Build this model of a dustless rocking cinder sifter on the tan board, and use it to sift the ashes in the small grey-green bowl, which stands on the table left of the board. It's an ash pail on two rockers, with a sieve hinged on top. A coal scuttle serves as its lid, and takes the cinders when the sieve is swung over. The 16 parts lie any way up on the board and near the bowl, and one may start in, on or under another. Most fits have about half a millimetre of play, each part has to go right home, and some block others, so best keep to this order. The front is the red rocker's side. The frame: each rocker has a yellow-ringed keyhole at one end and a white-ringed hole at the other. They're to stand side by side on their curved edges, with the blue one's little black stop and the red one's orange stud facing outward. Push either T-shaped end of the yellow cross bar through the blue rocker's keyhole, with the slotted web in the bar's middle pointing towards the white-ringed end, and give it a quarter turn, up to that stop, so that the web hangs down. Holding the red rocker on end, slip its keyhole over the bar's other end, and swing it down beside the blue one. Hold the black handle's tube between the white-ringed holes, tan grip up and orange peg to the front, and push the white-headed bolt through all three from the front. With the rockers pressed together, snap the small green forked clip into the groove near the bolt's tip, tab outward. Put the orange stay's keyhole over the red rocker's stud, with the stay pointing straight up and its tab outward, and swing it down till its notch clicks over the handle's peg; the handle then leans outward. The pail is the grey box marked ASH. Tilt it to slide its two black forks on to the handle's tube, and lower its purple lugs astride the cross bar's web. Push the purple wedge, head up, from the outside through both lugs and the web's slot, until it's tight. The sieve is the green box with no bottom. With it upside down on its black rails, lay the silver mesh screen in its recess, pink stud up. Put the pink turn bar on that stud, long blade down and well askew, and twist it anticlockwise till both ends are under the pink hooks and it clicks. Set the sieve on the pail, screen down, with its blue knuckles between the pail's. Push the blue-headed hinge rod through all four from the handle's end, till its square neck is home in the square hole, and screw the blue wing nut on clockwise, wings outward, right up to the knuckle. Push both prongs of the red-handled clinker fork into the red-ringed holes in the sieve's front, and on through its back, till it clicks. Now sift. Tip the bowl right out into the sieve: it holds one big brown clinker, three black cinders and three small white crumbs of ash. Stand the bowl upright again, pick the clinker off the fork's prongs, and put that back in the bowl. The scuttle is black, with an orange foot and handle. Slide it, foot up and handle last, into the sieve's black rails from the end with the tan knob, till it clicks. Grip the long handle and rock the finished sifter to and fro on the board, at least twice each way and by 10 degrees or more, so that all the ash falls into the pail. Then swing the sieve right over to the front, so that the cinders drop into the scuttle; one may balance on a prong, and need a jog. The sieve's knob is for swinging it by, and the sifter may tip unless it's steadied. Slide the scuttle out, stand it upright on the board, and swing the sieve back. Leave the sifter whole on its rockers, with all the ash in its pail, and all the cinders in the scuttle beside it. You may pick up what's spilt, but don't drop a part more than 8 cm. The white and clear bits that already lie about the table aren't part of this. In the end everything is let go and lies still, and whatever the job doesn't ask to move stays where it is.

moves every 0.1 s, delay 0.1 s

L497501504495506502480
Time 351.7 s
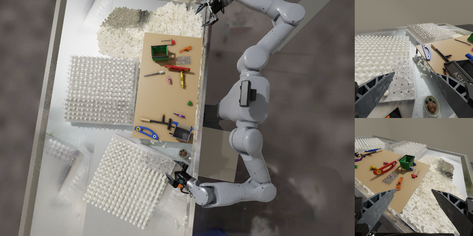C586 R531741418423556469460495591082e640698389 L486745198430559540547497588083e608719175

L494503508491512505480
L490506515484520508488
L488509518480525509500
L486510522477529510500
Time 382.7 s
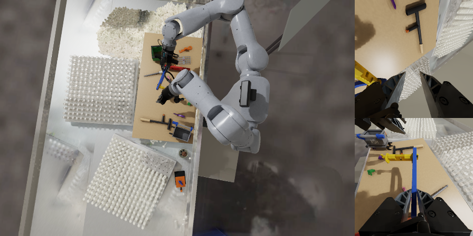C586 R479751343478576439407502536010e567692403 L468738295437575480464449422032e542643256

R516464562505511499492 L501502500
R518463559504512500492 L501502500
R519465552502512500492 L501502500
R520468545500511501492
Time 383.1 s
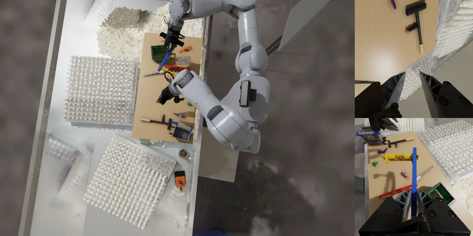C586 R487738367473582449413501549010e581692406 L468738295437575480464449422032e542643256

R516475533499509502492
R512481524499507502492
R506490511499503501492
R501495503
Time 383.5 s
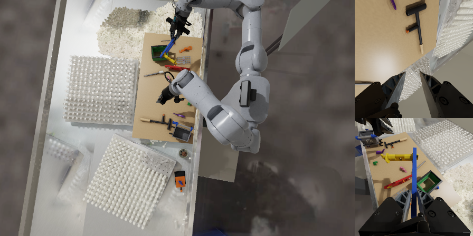C586 R492730379466581453419500558010e589695407 L468738295437575480464449422032e542643256

hold
hold
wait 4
L508493506501499499495
L515485512502498498495
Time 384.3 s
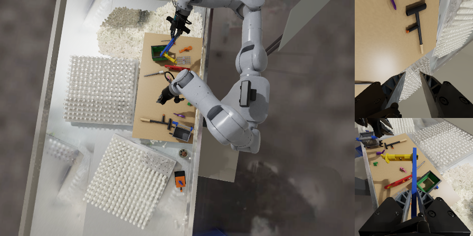C586 R493729379466581452419500558010e590695407 L468738295437575480464449422032e542643256

L525475525505497497500
L532470534506496496500
L537473544508495494500
L538478549510494493500e506500512
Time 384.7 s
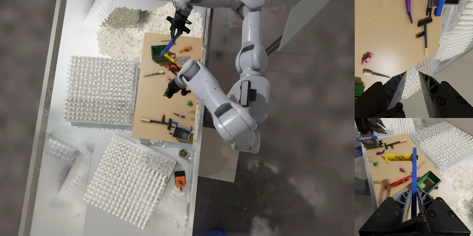C586 R493729379466581452419500558010e590695407 L481730305444581481465457417028e547640257

L537488554511493493500e498507516
L537498557512492491500
L533514557511492490500
L528522556511492491500
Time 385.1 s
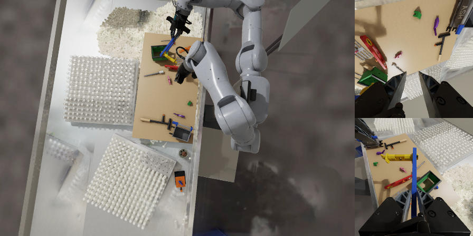C586 R493729379466581452419500558010e590695407 L496727326456589489472475407028e547643264

L521536552511492491500e479531528
L515543549511492491500e473538526
L509548538509494491500
L505546531507496493500
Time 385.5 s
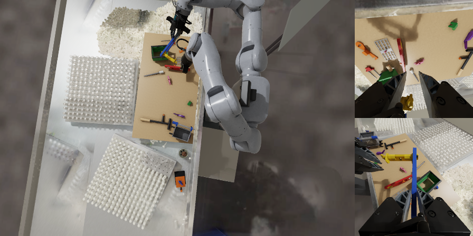C586 R493729379466581452419500558010e590695407 L502738344467594498481491402028e541653274

L499535518504497496500
L498526512502498497500e483526506
L498513506e486518500
L503506503
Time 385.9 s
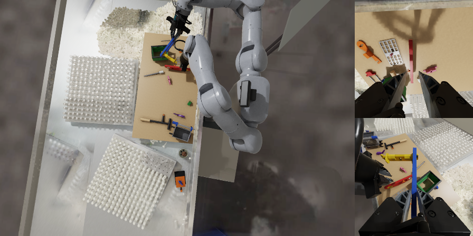C586 R493729379466581452419500558010e590695407 L503753353473596503485498401027e536664280

hold
hold
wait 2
L496511501
L491522502
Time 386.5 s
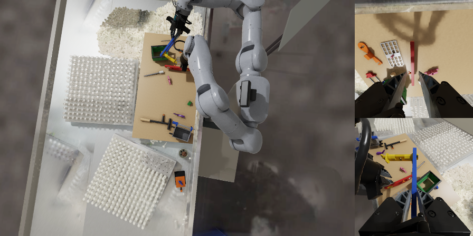C586 R493729379466581452419500558010e590695407 L503754353474596503485499401027e534666280

L491527501
L493526501e486524500
L496520501e485523497
L501516502
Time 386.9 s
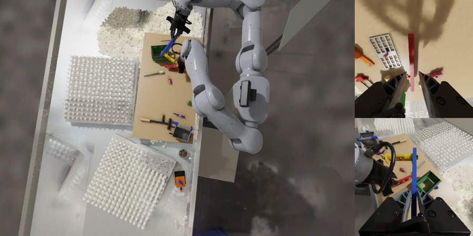C586 R493729379466581452419500558010e590695407 L499763353473596503485499401027e531672281

L500507501
L499502501
hold
hold
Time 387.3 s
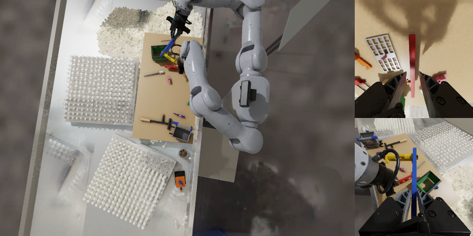C586 R493729379466581452419500558010e590695407 L499766354474597503485499401027e529676281

hold
hold
L501501500501500500473
L500501500501500500473
L499500499500500500485
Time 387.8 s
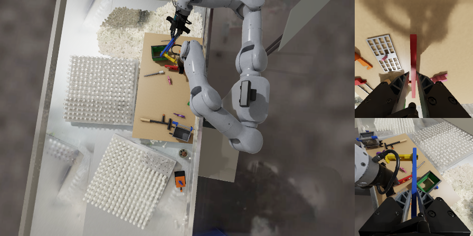C586 R493729379466581452419500558010e590695407 L499766354474597504485500401013e529676281

L499499499500500500491
L499499499500500500491
L499499499500500500491
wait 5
L500490500
L500481500
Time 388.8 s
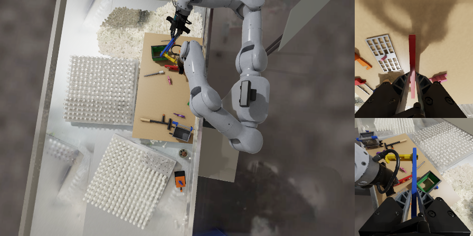C586 R493729379466581452419500558010e590695407 L499766354474597504485500401010e529675280

L504466495502502501491
L509456488503503502491e495473473
L517453475506507505491e495461452
L526456465510510506491
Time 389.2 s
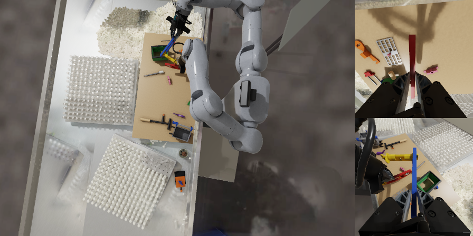C586 R493729379466581452419500558010e590695407 L501752350472596508481502402010e528667271

L528458456512514509491
L525458453513516510491
L515457452516519512491e523468408
L504455453519520513491e530482398
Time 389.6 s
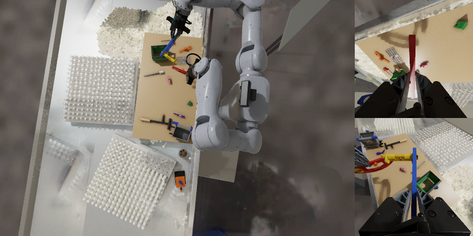C586 R493729379466581452419500558010e590695407 L511736334465588532460516410010e530653242

L479456460518519514491
L462457471518519513491
L449464479518517511491
L443470483518517509491
